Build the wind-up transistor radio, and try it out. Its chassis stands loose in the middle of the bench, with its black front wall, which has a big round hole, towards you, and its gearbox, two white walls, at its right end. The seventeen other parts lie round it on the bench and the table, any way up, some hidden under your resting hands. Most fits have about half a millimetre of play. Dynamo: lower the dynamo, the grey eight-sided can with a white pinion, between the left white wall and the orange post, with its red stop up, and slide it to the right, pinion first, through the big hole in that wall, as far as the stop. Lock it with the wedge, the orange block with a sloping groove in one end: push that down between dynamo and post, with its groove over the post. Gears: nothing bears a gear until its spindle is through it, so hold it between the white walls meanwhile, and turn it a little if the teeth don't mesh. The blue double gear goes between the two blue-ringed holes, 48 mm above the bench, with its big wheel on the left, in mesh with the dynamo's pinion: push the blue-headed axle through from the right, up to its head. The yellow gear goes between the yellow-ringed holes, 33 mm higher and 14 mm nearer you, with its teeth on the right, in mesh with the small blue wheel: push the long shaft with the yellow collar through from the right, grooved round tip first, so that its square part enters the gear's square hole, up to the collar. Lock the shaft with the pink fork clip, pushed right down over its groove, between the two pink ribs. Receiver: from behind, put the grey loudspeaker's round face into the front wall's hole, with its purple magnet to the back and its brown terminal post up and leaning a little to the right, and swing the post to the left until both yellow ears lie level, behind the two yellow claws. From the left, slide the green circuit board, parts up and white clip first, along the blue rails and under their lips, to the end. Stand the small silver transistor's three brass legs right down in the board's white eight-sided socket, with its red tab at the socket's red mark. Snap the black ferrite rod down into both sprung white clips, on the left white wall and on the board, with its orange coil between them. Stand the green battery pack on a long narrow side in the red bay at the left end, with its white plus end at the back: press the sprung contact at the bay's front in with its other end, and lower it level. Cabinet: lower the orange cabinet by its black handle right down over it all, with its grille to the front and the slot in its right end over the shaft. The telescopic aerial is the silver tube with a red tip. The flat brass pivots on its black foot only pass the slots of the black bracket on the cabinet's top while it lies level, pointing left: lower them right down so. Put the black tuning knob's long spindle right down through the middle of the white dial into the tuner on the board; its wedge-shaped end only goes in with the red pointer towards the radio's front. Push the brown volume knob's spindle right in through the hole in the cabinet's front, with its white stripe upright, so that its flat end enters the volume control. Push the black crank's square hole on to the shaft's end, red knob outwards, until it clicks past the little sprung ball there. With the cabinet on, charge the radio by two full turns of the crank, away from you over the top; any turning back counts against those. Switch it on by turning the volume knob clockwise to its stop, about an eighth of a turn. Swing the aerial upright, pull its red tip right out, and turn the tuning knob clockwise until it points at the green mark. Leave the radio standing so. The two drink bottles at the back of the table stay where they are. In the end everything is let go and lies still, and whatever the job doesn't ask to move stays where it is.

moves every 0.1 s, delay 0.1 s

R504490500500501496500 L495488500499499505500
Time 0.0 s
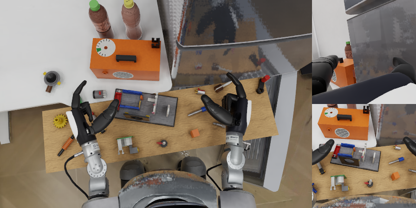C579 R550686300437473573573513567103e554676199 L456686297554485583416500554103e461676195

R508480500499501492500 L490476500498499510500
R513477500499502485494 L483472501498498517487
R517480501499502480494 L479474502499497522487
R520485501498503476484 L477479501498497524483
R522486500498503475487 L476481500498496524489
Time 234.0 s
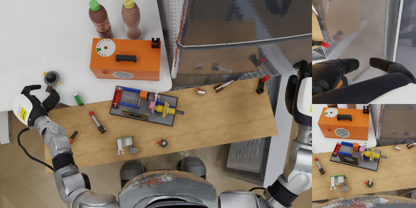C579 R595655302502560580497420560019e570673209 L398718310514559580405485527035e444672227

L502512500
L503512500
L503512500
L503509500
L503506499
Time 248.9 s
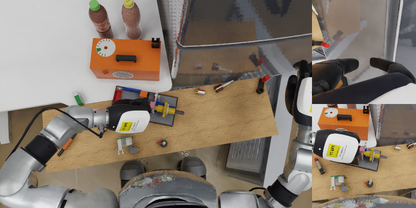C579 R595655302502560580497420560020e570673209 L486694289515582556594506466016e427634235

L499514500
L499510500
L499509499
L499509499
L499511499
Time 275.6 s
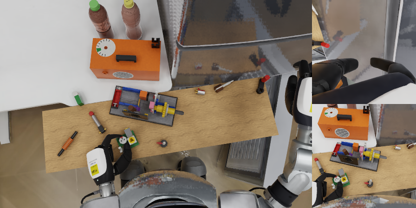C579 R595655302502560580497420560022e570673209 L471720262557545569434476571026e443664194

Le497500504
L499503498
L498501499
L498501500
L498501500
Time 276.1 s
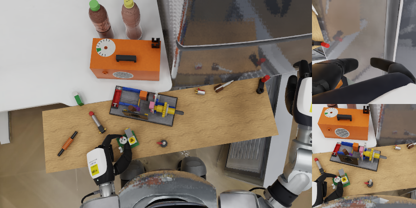C579 R595655302502560580497420560022e570673209 L471720262557545569434476571026e442664194

hold
hold
hold
L499500502500500500520
L497500503500500500520
L498500502500500500516
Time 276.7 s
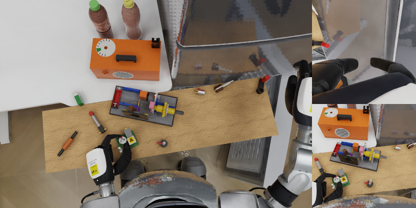C579 R595655302502560580497420560022e570673209 L470720262557545569433476571031e442664194

L499500501500500500505
hold
hold
L500499502
L500499502
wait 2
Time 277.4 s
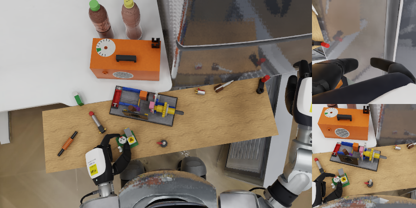C579 R595655302502560580497420560022e570673209 L470720262557545569433476571033e442664194

hold
L501499499
L500499497
L500498496
L500498495500500500500
L501496494e503495490
L502494494e503494488
L503493498
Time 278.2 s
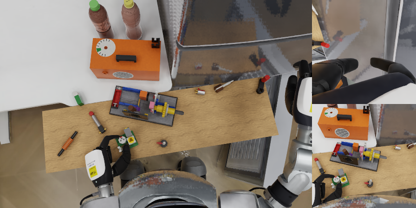C579 R595655302502560580497420560022e570673209 L470719260556546569432478570033e442663193

L504492499
L504492497
L503494497
L503493497
L503493496e503495491
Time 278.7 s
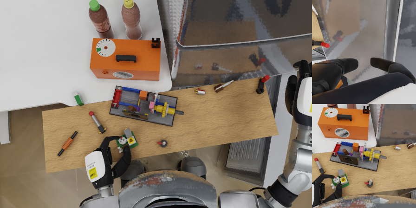C579 R595655302502560580497420560022e570673209 L470717260557545569432477570033e443661190

L503494496e504495490
L502495499
L503496501
L503498500
L503499499
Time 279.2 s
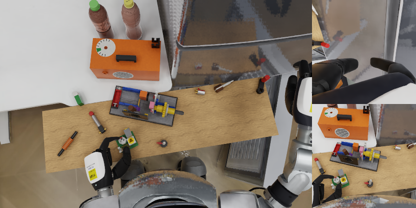C579 R595655302502560580497420560022e570673209 L471716259556545569432477570033e443660188

L503499498
L502499498
hold
hold
hold
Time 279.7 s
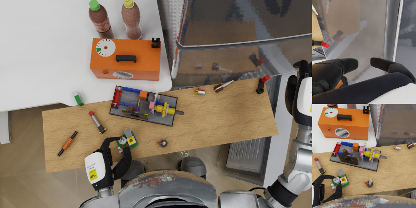C579 R595655302502560580497420560022e570673209 L471715259557545569433476571033e443659188

hold
L501494498
L502488496
L503481494
L502478495
L503470494501500502500
L504465493501501503500
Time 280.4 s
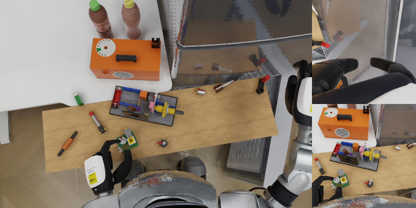C579 R595655302502560580497420560022e570673209 L473708255557546568433478571033e441653186

L504467496503508506500
L503472501505514509500e486475504
L501482505506518512500e485481510
L501489507506519512500
L501494509506519512505
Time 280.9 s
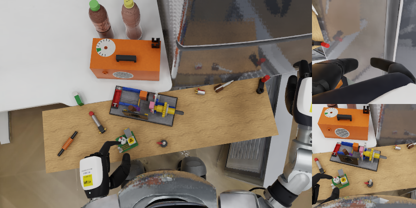C579 R595655302502560580497420560022e570673209 L474698254563552558452467581033e436643187

L500498508505519512505
L498500507504518512505
L497501507504519513505
L497501508505518513505
L497501509505518513505
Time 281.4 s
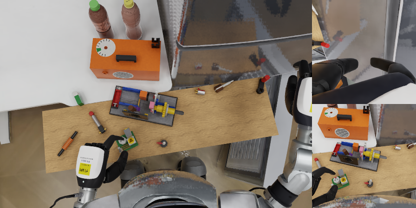C579 R595655302502560580497420560022e570673209 L474698256568561541485457589035e429638196

L497501509505518512505
L496500510505519513500
L496500510505518513500
L496500511505518513500
L496500512505518513500
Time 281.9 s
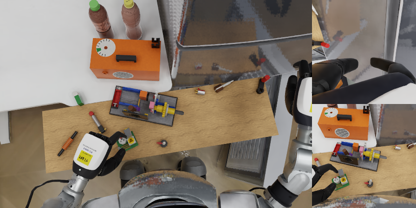C579 R595655302502560580497420560022e570673209 L475698258566571525519452586036e426634204

L495500512505518513500
L495500512505517513500
L495499513506517512500
L494499514506518513500
L494499514506518513500
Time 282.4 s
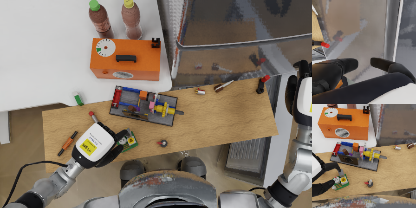C579 R595655302502560580497420560022e570673209 L475698260558581510551454572036e425632211

L494499514506517513500
L495499515506517512500
L495501516506517512500
L496504516506517512500
L497511515505515512500
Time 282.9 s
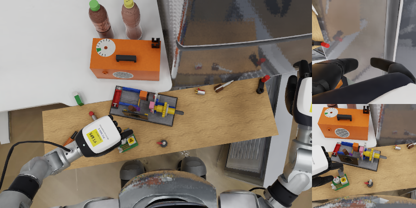C579 R595655302502560580497420560022e570673209 L475700263544590500578462549036e425635215

L498515514504513511500
L497511512503508508500
L497508511502503504500
L498505512
L500503515503497499500
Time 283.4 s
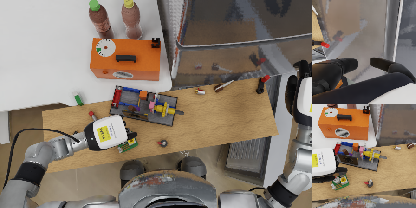C579 R595655302502560580497420560022e570673209 L476708263533594494589470535036e425642219

L499501515503497499500
L500499517504496499500
L500498518504496499500
L500498518504496498500
L499497517504497498500
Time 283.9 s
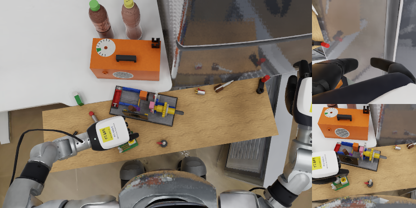C579 R595655302502560580497420560022e570673209 L476712263533594494589471535036e426645219

L499494516504497498500
L499491517504497498500
L500490517504497498500
L500489517504497498500
L500489516504497498500
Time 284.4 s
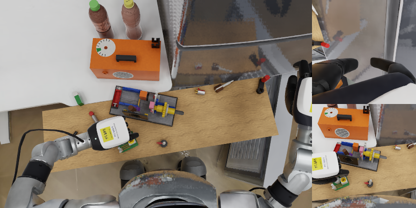C579 R595655302502560580497420560022e570673209 L476713263532594494589471535036e426647220

L501490514503497498500
L500493510503497498500
L499496506
L499498503
L501498501
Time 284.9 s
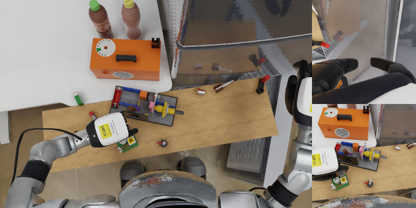C579 R595655302502560580497420560022e570673209 L476711267534594498588469537036e426646220

hold
hold
hold
hold
hold
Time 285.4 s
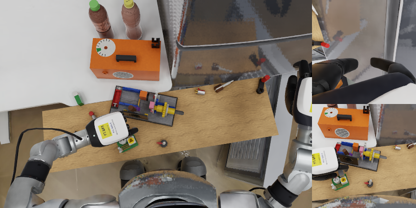C579 R595655302502560580497420560022e570673209 L476710267534594499587468537036e426647220

L501504500
L501506501
L501509501
L499512500
L500509499
L499506499
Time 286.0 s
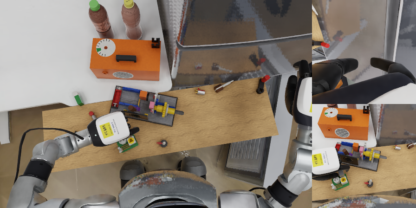C579 R595655302502560580497420560022e570673209 L477712267535594499587468537036e426648220

L499503499
L499503499
L499503499
L499503499
L499502499
L500501499
hold
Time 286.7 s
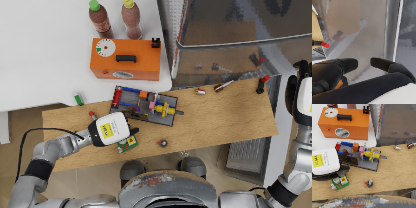C579 R595655302502560580497420560022e570673209 L477713267534594499587469537036e427649221

hold
L500500499500501500460
L500500500500501500460
L500500500500500500487
L500500499499500500487
L500500500499500500487
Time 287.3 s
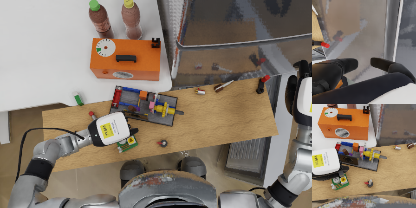C579 R595655302502560580497420560022e570673209 L477713267534594499588468536019e427649221

hold
hold
hold
hold
L501496500
L500492500
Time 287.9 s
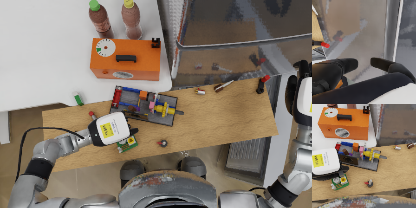C579 R595655302502560580497420560023e570673209 L476713267534594498588469537019e426647221

L501481500
L502470501
L503466502502494498490
L503468502502487498490
L502477505503481498490
